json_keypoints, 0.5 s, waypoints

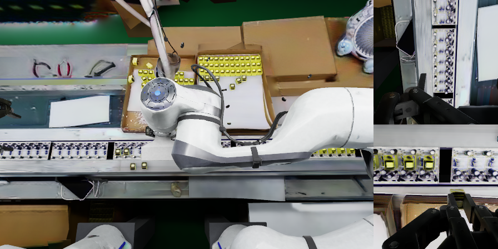R 361 13 68, 0 3 -100, -2 100 3, 16. L 338 433 201, 0 0 -100, 100 0 0, 88. Camera 191 -54 762, 29 1 -96, 0 -100 -1
{"right": {"points": [360.6, 9.9, 188.0, 361.1, -4.7, 67.5, 360.4, 31.4, 68.5]}, "left": {"points": [338.3, 432.5, 320.7, 392.0, 432.9, 200.6, 283.7, 432.3, 200.9]}}

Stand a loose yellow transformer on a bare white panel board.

{"right": {"points": [323.2, 132.3, 166.3, 323.5, 122.6, 46.3, 323.5, 142.8, 46.4]}, "left": {"points": [338.4, 432.4, 320.8, 392.2, 432.7, 200.6, 283.8, 432.4, 201.0]}}
